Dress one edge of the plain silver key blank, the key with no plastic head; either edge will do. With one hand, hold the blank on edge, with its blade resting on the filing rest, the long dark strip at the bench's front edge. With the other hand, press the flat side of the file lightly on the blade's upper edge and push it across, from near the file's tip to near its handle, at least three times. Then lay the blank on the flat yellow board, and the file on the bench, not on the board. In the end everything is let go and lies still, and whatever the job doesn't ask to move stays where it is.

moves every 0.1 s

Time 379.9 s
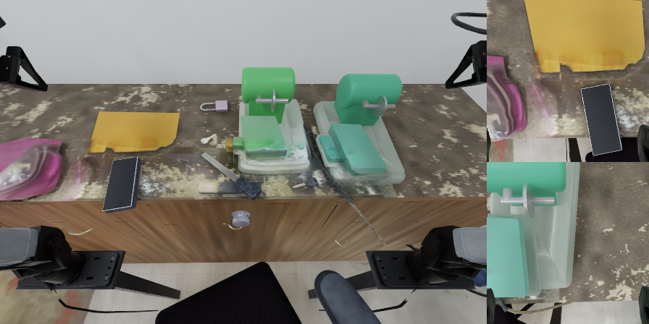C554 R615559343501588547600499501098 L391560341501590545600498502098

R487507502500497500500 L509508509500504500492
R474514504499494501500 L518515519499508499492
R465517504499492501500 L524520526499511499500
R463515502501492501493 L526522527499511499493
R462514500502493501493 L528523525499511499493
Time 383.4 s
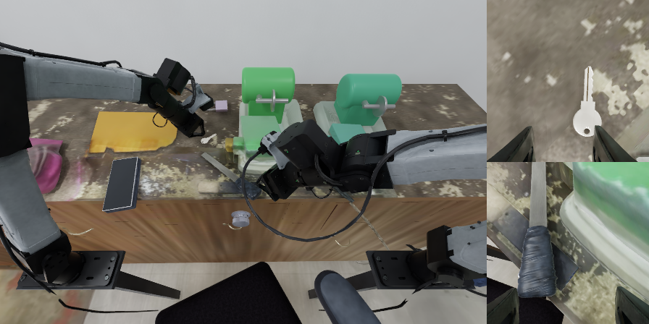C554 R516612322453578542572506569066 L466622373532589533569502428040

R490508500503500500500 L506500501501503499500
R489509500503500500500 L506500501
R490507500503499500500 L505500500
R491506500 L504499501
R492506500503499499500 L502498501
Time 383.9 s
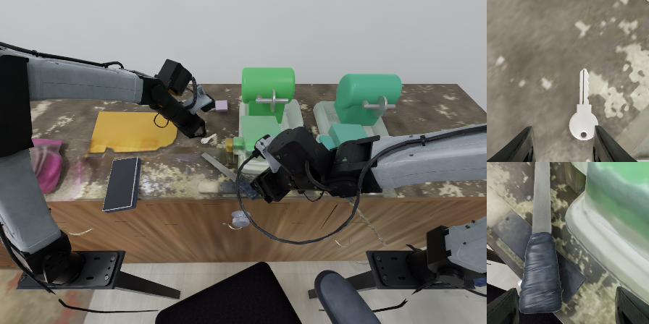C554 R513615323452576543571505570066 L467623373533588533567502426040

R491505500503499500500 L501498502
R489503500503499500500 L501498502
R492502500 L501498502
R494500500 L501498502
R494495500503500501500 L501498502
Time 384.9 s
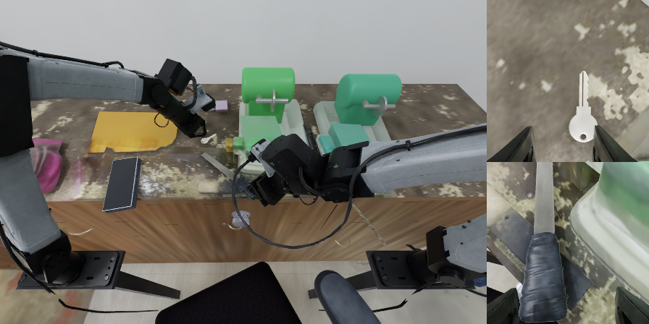C554 R511617322453576545571503570066 L467622373534588533567502426040

R495496501
R496496501
R498497501
R499498501
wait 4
R491506504498498497500 L510508506498500501490
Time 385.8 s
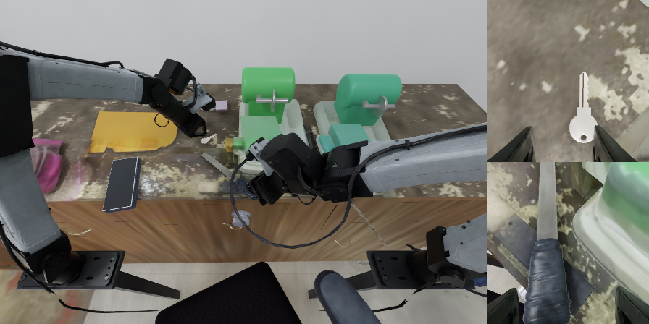C554 R509616323452575545571503570066 L468622374534588533567502426038

R485511508497498494500 L519514511497501502490
R483515509496497492500 L522519511496502503495
R487515507496497493500 L517519507495501503500
R490511505497497495500 L510513506497500502500
R496512502497497497494 L504510502498499502500
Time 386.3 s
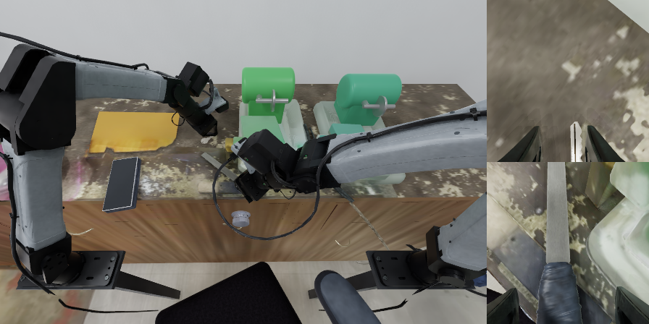C554 R502620325457580542570500571064 L476629378533590529564501423031

R501514501498498498494 L500509497497498502500
R503516500498498498500 L498510495497498502500
R504517500498499498500 L497510495497498503500
R506518499498499497500 L496510495497498503500
R508519498498499497500 L496511494497498503500
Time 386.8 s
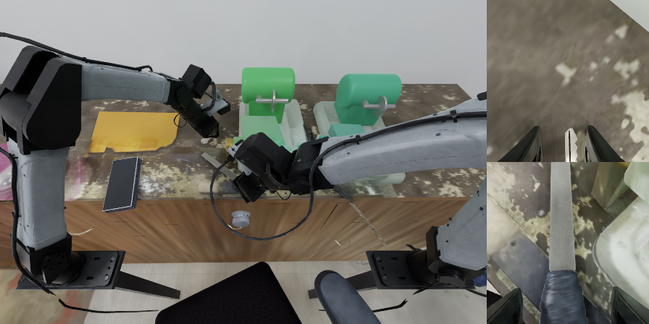C554 R500623326456579542570500572060 L477630378533590528564500423031

R509520497497499497500 L495513493496498503500
R510520497497499496500 L495514492496498503500
R512521496497499496500 L495514493496498503500
R512518496497499496500 L495514492496498503500
R513516496497499496500 L495514492496498503500
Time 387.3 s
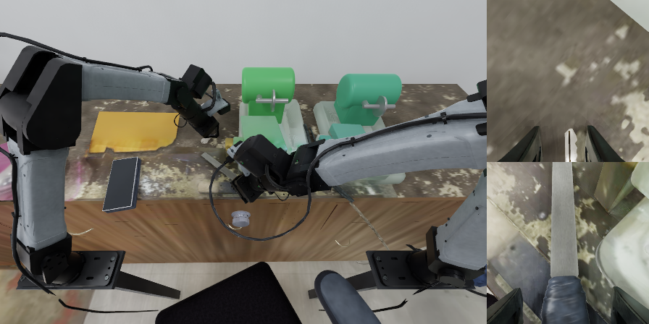C554 R500624326455579543570500572060 L477630378533590528564500423031

R513516496497499496500 L495514492496499503500
R513516496497499496500 L495514492496499503500
R510512497498499497500 L495514492496499503500
R505507499 L495514493496499503500
R502503500 L495513493496499503500
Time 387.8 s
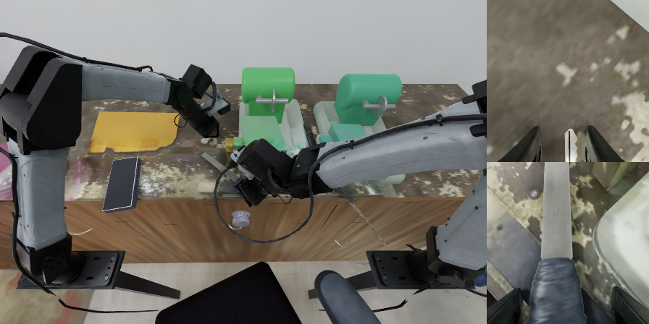C554 R503628325458581540569500573060 L477630378532590528565500424031

L495513493496499503500
L496512494497499503500
L496512494497500502500
L496512494497500502500
L496513493497500503500
L496512494497500502500
L496512494497500502500
L496513494497500502500
L496513494497500503500
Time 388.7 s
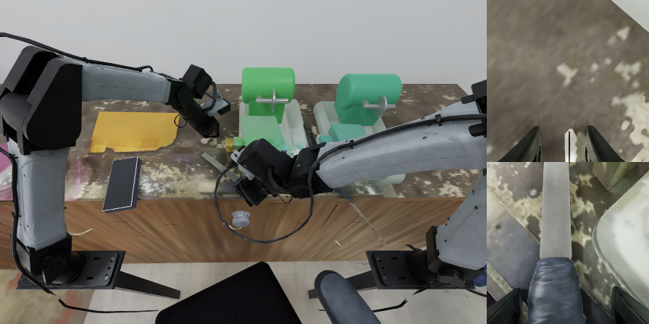C554 R503628325458581540569500573060 L477630378532590528565500424031

R500500500500500499460 L495513493497500503469
R500500500500500499460 L496512494497500502469
R504502503500502498475 L495512494497500502490
R503502503500502499483 L496513492496500502493
R503502502500502499483 L496513492496500502493
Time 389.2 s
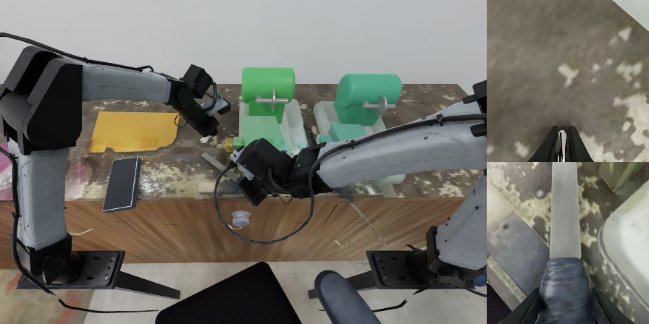C554 R502628325456581539567501574033 L477630378532591529566501425007

R503502502500502499483 L496513493496500502493
R502502502 L498503496499501501493
R502501502 L500494498501501499493
R501501502 L501481500503501497493
L501470500505501496493
L502457502508501495493
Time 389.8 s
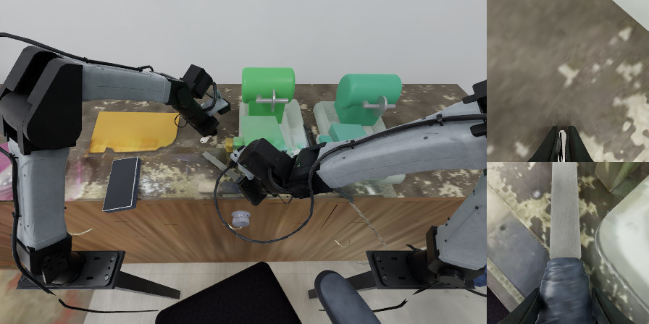C554 R502628325457581540568501573033 L477630378531591528566501425007

L503445503510501493493
L497440493511506493493
L491438482511510494493
L487442474510514495493
L486452470510517495493
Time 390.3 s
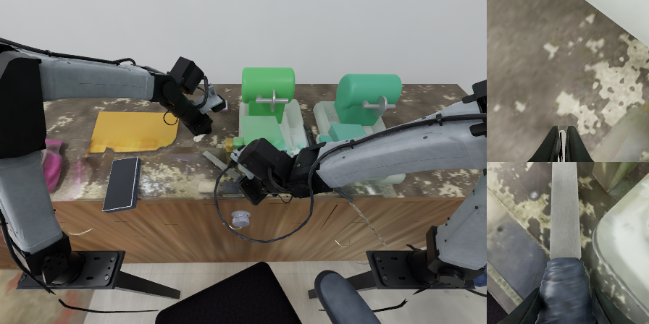C554 R502628325457581540569500572033 L473621370535589529560503420007

L486460466509519496493
L487466466509519496494
L489470466509520496494
L489474464509520496493
L489477464509520496493
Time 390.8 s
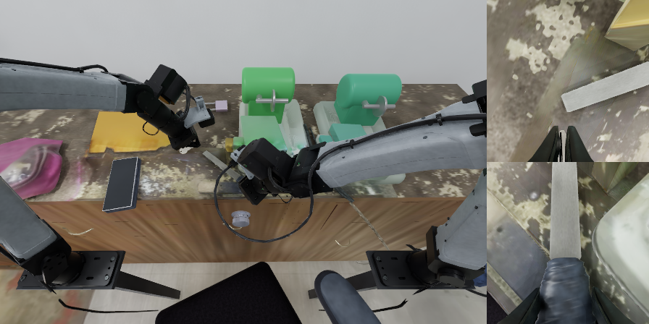C554 R502628326457581540569500572033 L467619353538590521542503409007

L490482465508520495494
L491485466508521495494
L492488466508521495494
L493490467508520495494
L495491471508519494494
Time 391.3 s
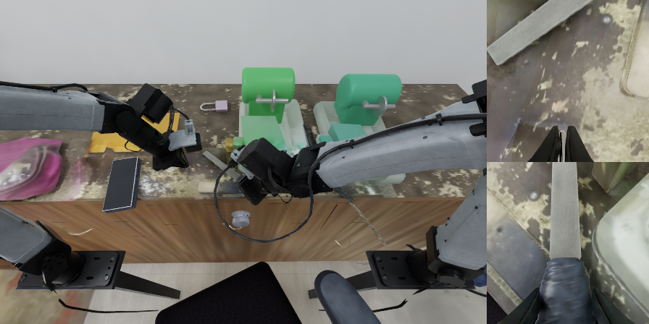C554 R502628326457581540569500572033 L460623337540591511522503402007

L498491475508517494494
L500491480508515494494
L502491486507512494494
L503491491506510494494
L503490495505508494494
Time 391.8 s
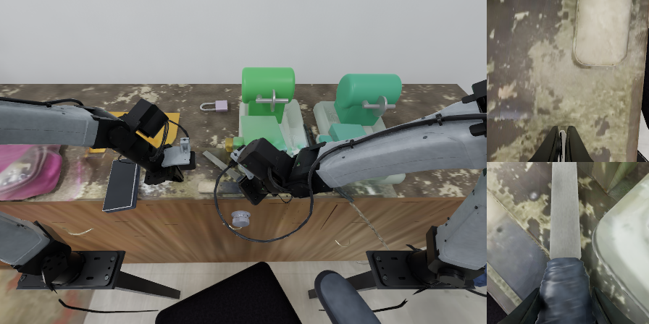C554 R502628326457581540569500572033 L457627329540591506509502400007

L504490496505507494494
L504490497505506494494
L504491497504506495494
L504491497504506495494
L504492497504506495494
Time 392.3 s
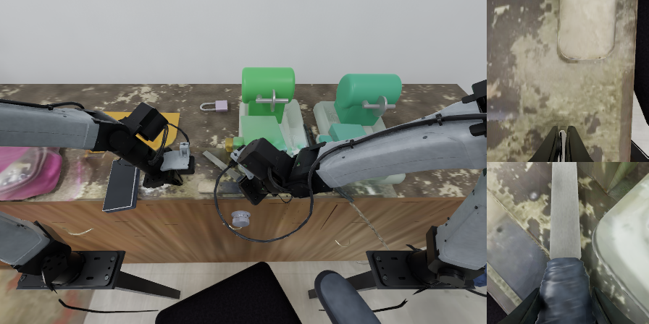C554 R502628326457581540569500572033 L457629327540592503505501400007

L504492497503505495494
L504491499504504495494
L505490500504503494494
L505490500504503495494
L505489502504503494494
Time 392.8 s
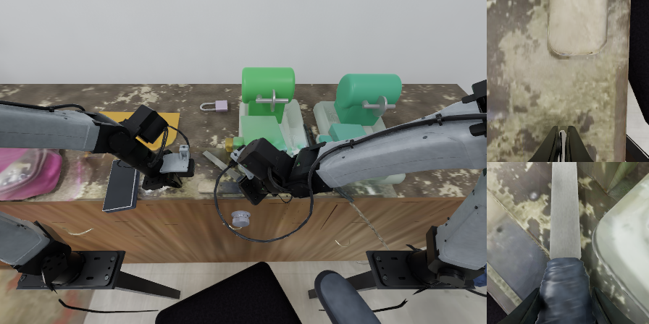C554 R502628326457581540569500572033 L456629326540592502504501400007

L505488502504503494494
L504489502504502495494
L503490502503502496494
L502493503502501498494
L501496502
